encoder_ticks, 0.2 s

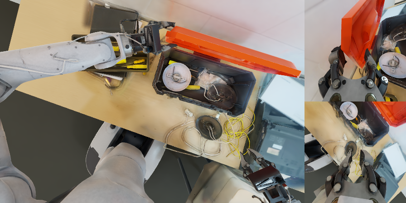R joints -20 14 23 -125 -15 -38 33, 349 -290 302, 39 55 -74, 88 -45 14, 21. L joints 20 -35 0 -91 44 4 17, 560 133 269, 71 -69 -13, -67 -62 -42, 54. Camera 373 93 770, -9 -4 -100, 53 -85 -1
1821,2202,2309,630,1881,1618,2420,21,2278,1646,2046,1013,2546,2090,2245,54

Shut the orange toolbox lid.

1821,2202,2309,630,1881,1618,2420,21,2271,1678,2072,947,2636,2140,2219,54
